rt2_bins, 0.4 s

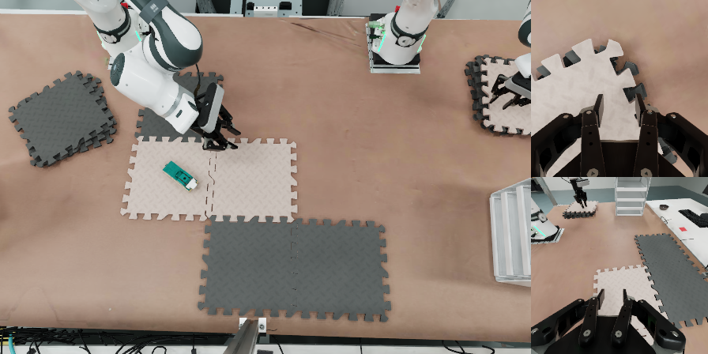R 477 -59 212, 10 64 -76, 99 -16 0, 42. L 268 821 90, 6 -5 -100, -52 -85 1, 42. Camera 872 45 1041, -32 -2 -95, -2 100 -1

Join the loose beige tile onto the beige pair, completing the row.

0 128 128 128 128 128 128 132 89 154 127 128 127 143 132
